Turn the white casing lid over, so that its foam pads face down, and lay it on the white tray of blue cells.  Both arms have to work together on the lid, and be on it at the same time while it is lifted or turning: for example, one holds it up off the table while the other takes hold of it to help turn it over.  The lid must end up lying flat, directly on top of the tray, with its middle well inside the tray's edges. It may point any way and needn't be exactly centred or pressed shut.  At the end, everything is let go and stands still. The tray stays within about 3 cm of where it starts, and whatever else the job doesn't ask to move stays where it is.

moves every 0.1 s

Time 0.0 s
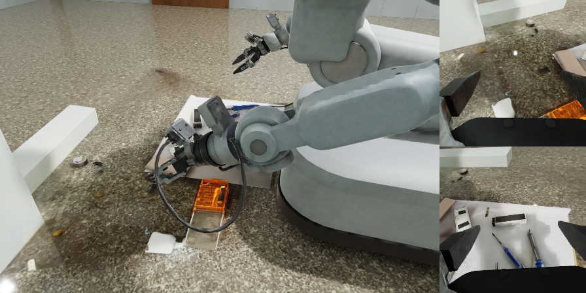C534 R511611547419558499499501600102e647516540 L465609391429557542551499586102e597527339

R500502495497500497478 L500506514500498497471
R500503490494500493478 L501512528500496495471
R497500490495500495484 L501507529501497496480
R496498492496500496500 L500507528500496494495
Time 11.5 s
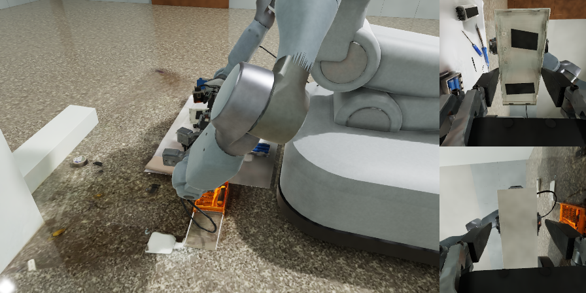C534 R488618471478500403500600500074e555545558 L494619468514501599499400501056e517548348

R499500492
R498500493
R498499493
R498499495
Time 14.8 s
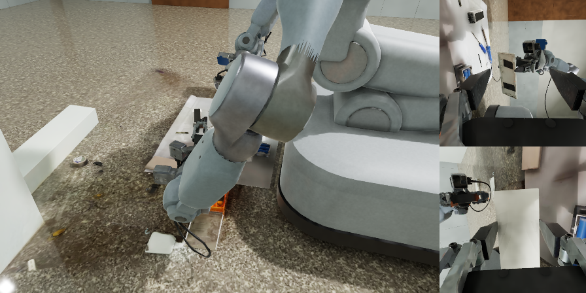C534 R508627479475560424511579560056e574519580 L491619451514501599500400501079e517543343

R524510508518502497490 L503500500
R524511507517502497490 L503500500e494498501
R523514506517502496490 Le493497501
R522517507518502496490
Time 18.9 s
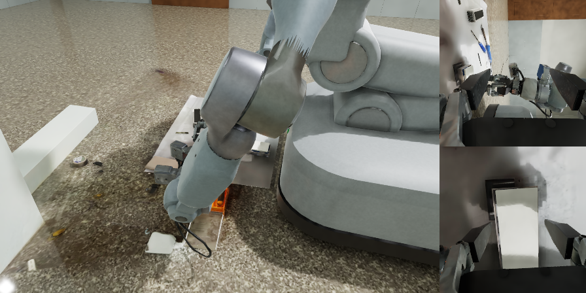C534 R524657488484599505526500596073e563543561 L492619451514501599499400501079e514541343

R498455499
R498447499
R498465497e507492508
R498487497e507499502
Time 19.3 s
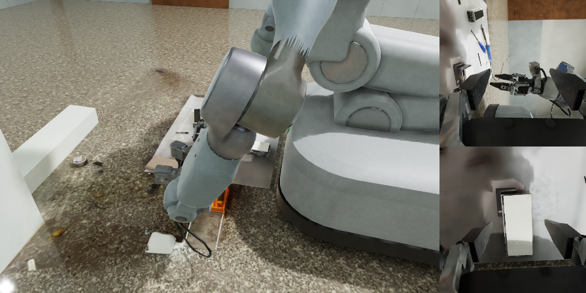C534 R523640488484599504526500597073e564539566 L492619451514501599499400501079e514541343

R502499500
hold
hold
hold
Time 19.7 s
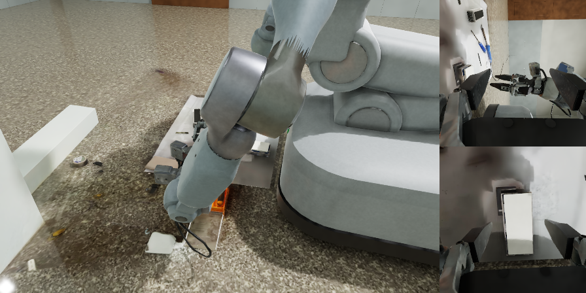C534 R523640488484599504526500596073e565539566 L492619451514501599499400501079e514541343

hold
hold
hold
hold
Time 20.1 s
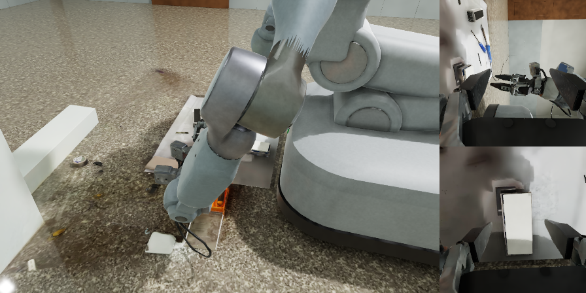C534 R523640488484599504526500597073e565539566 L492619451514501599499400501079e514541343

hold
hold
hold
hold
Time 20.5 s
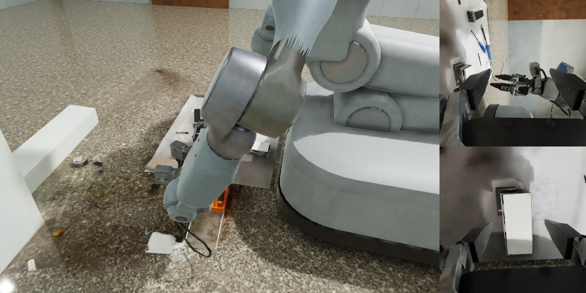C534 R523640488484599504526500597073e565539566 L492619451514501599499400501079e514541343

done
